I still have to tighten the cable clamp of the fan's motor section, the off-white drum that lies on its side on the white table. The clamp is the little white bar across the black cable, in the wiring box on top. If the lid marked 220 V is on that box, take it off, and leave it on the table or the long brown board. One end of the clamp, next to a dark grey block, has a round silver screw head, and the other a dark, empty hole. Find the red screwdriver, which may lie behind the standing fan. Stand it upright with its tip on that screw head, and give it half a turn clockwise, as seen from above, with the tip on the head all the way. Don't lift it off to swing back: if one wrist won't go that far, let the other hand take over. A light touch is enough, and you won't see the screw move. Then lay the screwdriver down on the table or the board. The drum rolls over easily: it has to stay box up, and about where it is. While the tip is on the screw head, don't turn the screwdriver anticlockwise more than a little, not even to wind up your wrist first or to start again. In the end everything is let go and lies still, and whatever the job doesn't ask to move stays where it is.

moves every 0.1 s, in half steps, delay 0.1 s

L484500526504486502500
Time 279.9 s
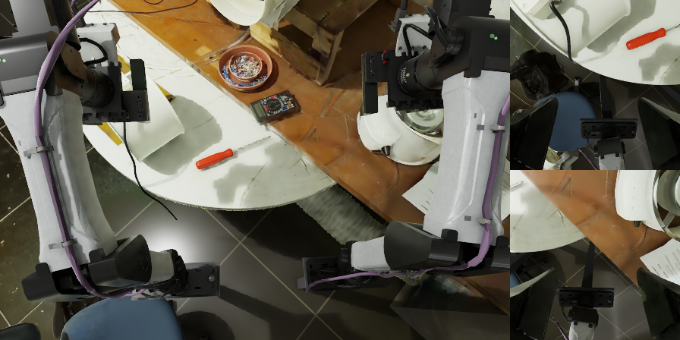C568 R562629334495589546600501507087 L437629327498588548600499505087

L467500551508472503500
L453498575515462505500
L446494588519454508500
L442482590523450510500
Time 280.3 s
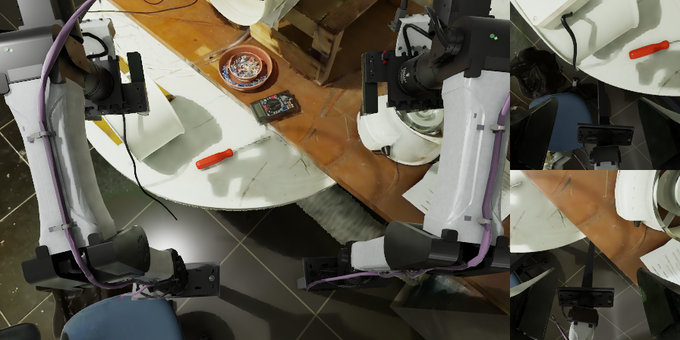C568 R562629334495589546600501507087 L432632334492588547599500517087

L439474590527448511500
L439474590527448511500
L438478588525448510500
L440480586525450510500
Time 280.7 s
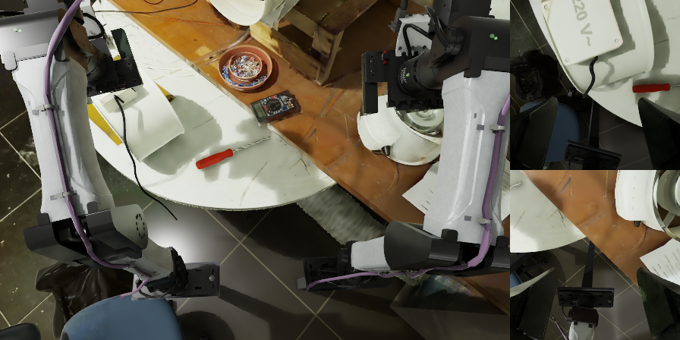C568 R562629334495589546600501507087 L424631347477583551592502539087

L440482582523452510500
L445488574521458510500
L448490567521462510500
L455498555517470508500
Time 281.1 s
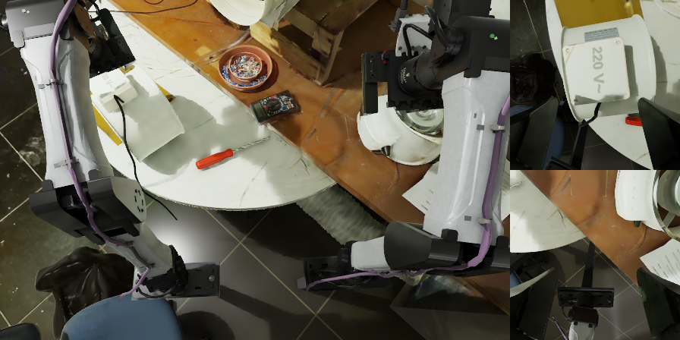C568 R562629334495589546600501507087 L417633358464579550583502556087

L460502548517476506500
L466506542515484505500
L469512537513488505500
L476514526508492503500
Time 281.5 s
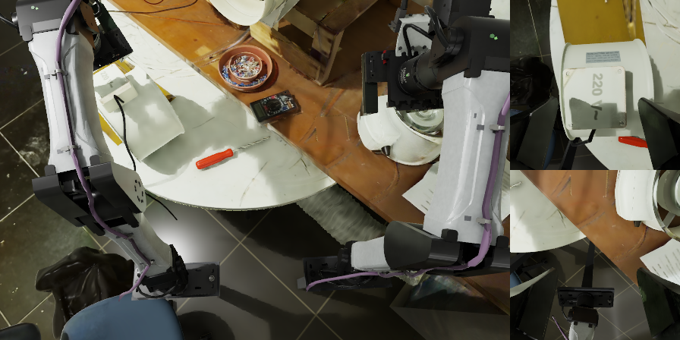C568 R562629334495589546600501507087 L414635363460576552579500561087

L479514516504492504500
L481504512504492504500
L483502510502494504500
L485502508502494502500
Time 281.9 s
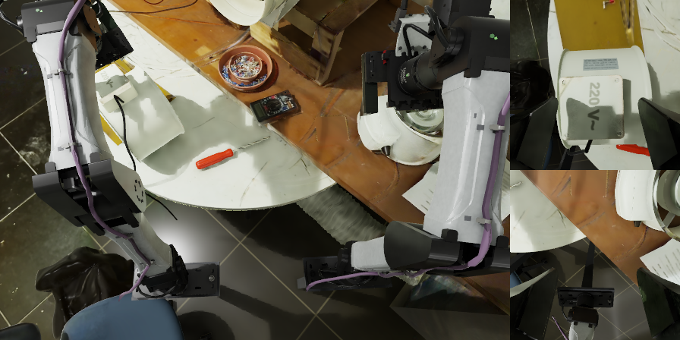C568 R562629334495589546600501507087 L414636365459575552579500562087

L484502506502494502500
L486502505502494502500
L490500503
L494500503
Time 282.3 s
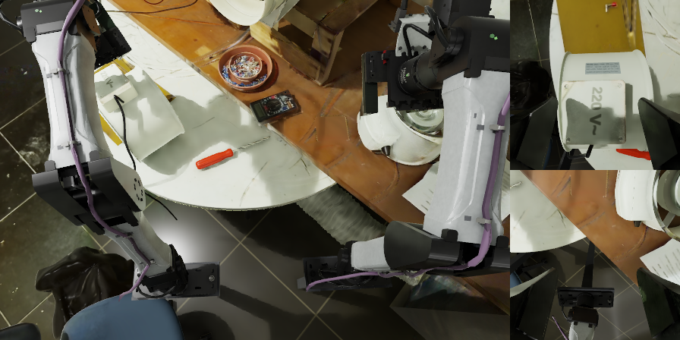C568 R562629334495589546600501507087 L412636365457574552577500564087

hold
hold
hold
hold
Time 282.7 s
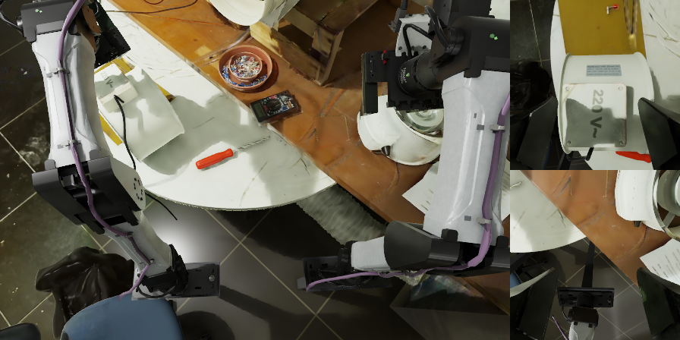C568 R562629334495589546600501507087 L411637366457574551577500564087

hold
L505502487
L510506477498498498500
L510508475
L510492479
L508482483506500501500
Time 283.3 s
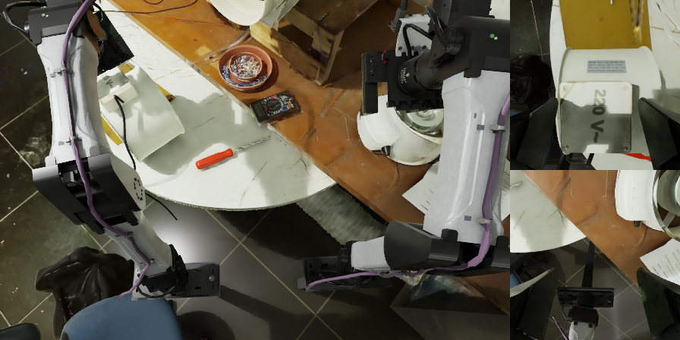C568 R562629334495589546600501507087 L412643364458578547576502565087

L509476485510500503500
L509476485510500503500
L509476487510500503500
L509478489510500503500
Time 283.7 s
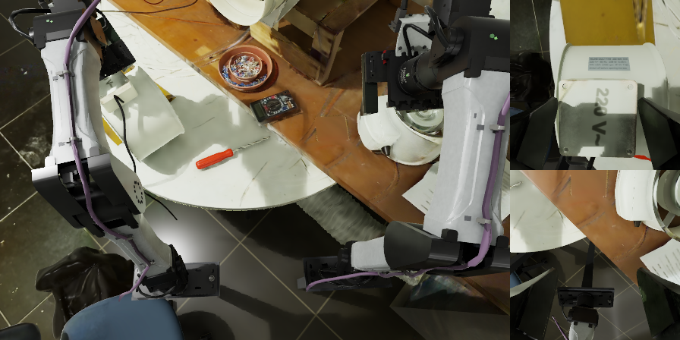C568 R562629334495589546600501507087 L412645364457578547576502565087

L509480489508502503500
L509480489508502503500
L509476491510502503500
L509472489510502503500
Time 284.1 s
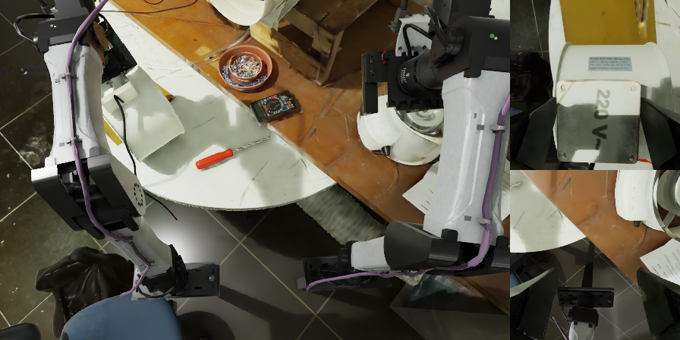C568 R562629334495589546600501507087 L412647363457578546576502565087

L509470489510502503500
L509468489508502503500
L511468489508502503500
L511468489508502501500
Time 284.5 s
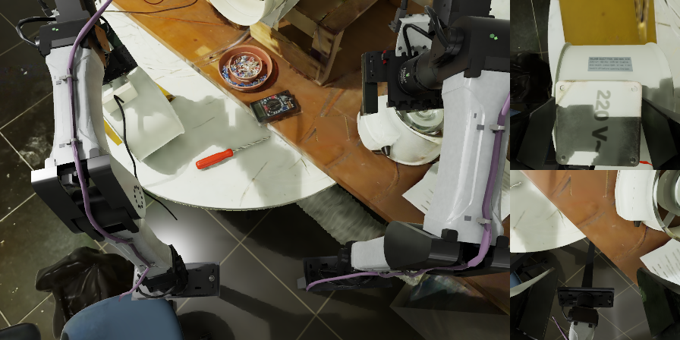C568 R562629334495589546600501507087 L412648363457577547576502565087

L511468489508502501500
L511468489508502501500
L511468489508502501500
L509472491506502501500
L507482493
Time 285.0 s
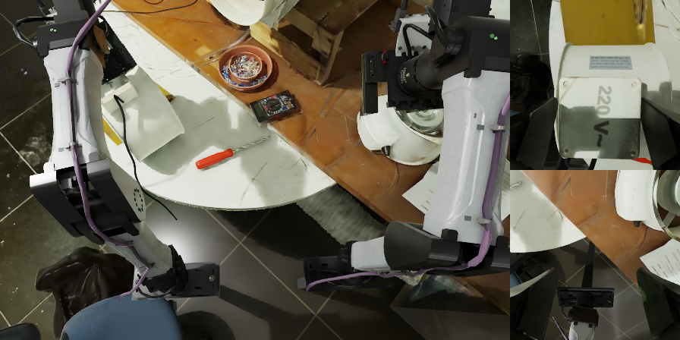C568 R562629334495589546600501507087 L412644362456575550576501566087

L504498498
L502506500
L502506500
L502506500
L502506500
L500506500
L500506500
L502506500
L500506500
L500506500
L500506500
L500506500
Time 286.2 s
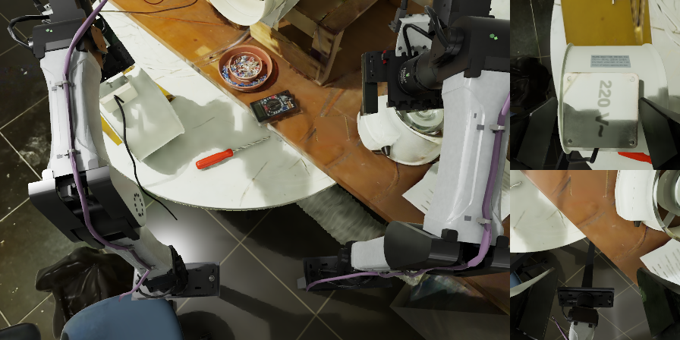C568 R562629334495589546600501507087 L412643362456575550576500566087

L500504502
L500504502
L500504502
L500502504
hold
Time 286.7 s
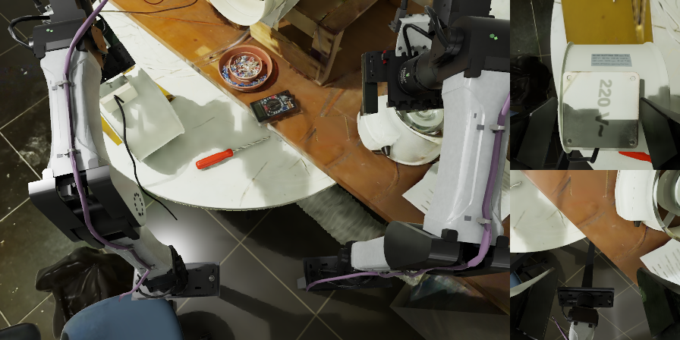C568 R562629334495589546600501507087 L412643361456575549576501566087

hold
L500496502
L500494502
L500494502
L502492504
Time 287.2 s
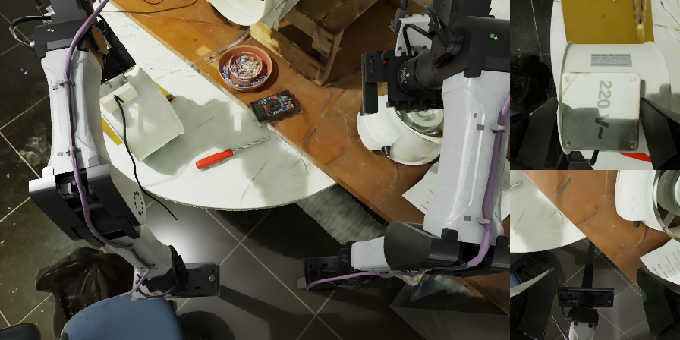C568 R562629334495589546600501507087 L412644362456575549576501566087

L504490504
L504494504
L504500502
L502506500
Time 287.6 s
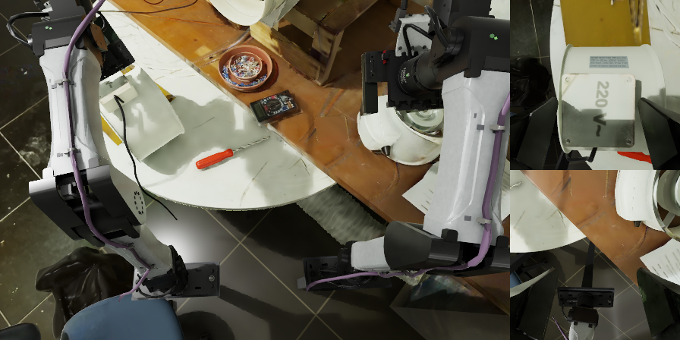C568 R562629334495589546600501507087 L413642362456575550576500565087

L502506500
L502504500
hold
hold
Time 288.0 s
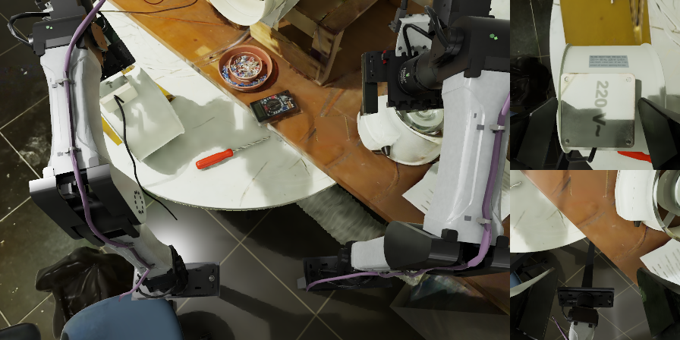C568 R562629334495589546600501507087 L413642362457575550576501565087

hold
hold
L500502500500500500486
L500504498500500500486
L500504498500500500491
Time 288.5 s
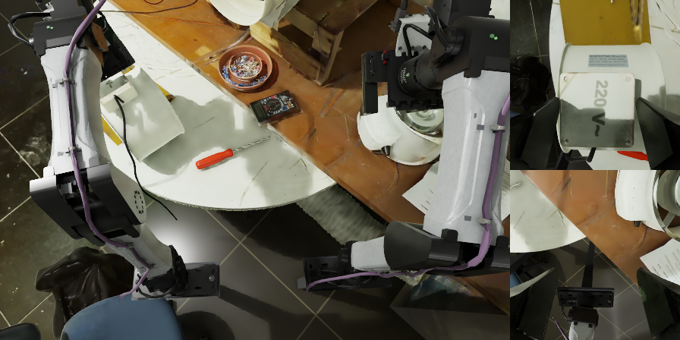C568 R562629334495589546600501507087 L413643362457575550576500565079

L500504500500500500495
L500504500500500500495
L500504498500500500495
L500500498500500500505
L500498500
L500494498
L498490498
L500490500
L500490500
L498490500
